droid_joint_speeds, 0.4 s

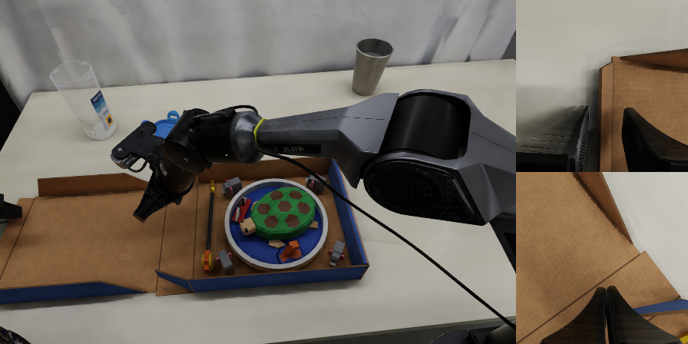R joints 57 135 -104 -7 36 8, 306 182 69, 29 39 -88, 81 -58 1, 0. L joints 52 125 -65 -49 50 84, 313 489 29, 40 -37 -84, -2 -92 40, 25. Camera -49 37 548, 63 -4 -78, -9 -100 -2

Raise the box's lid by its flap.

[0.24, -0.17, 0.30, -0.06, -0.03, 0.13, 1.00, -0.01, -0.01, 0.03, -0.02, -0.03, 0.02, 1.00]
